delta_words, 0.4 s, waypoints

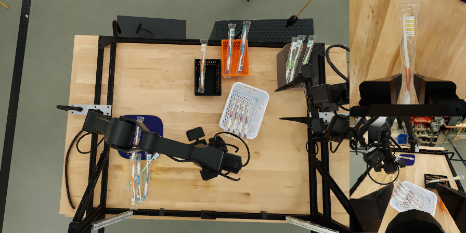R 315 584 94, -84 53 -10, -12 1 99, 79. L 98 809 -60, -1 100 0, -33 -1 94, 18. Camera 873, 0 100 10, 100 0 0

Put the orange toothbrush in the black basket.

R tipaway 0 open 1 L right 5 up 29 away 39 tipaway 2 ccw 7 tipright 2 close 18
